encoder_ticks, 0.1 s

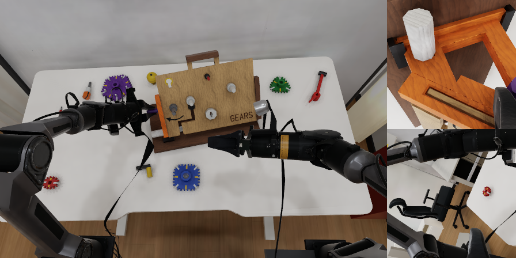R joints 19 85 -35 -77 -63 108, 234 -24 320, 13 97 -20, 39 -23 -89, 39. L joints -4 112 -55 -81 24 -26, 414 180 131, 44 -49 -76, 90 20 39, 13. Camera 14 -10 873, 41 6 -91, 2 -100 -6
2260,3017,1645,1166,1330,3281,39,2002,3321,1425,1123,2325,1754,13

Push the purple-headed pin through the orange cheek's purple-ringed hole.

2260,3017,1645,1166,1330,3281,40,1998,3323,1422,1117,2336,1756,0
